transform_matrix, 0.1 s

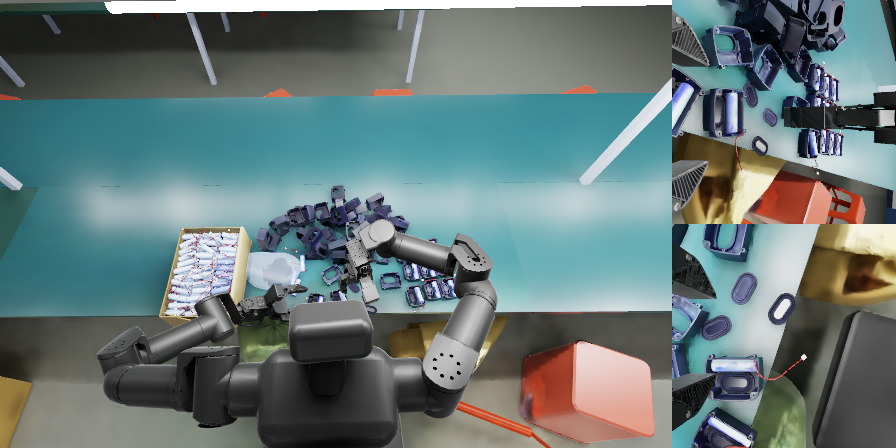R 367 -77 122, 0 -1 -100, -32 95 -1, 69. L 322 71 110, 28 -82 -51, -95 -32 0, 85. Camera -93 -23 1317, 52 0 -86, -1 -100 -1
right matrix: -0.948 -0.318 -0.002 0.367 -0.318 0.948 -0.012 -0.077 0.006 -0.010 -1.000 0.122; gripper: 0.069
left matrix: 0.163 -0.947 0.276 0.322 -0.480 -0.321 -0.816 0.071 0.862 0.000 -0.507 0.110; gripper: 0.085

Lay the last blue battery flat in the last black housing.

right matrix: -0.948 -0.319 0.001 0.368 -0.319 0.948 -0.009 -0.077 0.002 -0.009 -1.000 0.124; gripper: 0.070
left matrix: 0.153 -0.948 0.279 0.323 -0.471 -0.319 -0.822 0.074 0.868 -0.005 -0.496 0.121; gripper: 0.086
